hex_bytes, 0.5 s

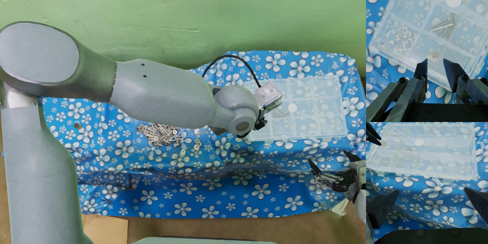R 334 767 146, -20 59 78, 97 3 23, 101. L 159 770 272, 34 90 27, 48 9 -87, 26. Camera 873, -9 95 31, 100 9 0

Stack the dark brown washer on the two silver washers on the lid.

8008008008008008000005A563C60C79D8088DABC8
